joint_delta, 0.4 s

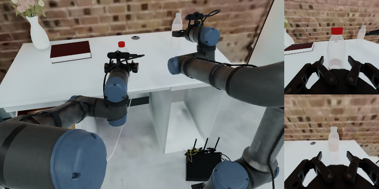R joints -80 -96 -105 1 82 3, 715 -346 135, 94 3 -34, 2 -100 -1, 88. L joints -111 -89 -124 18 100 -3, 529 9 99, 95 -18 -24, -19 -98 0, 87. Camera -272 73 603, 73 -14 -66, -19 -98 0

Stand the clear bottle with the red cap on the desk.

L474604433516521500501
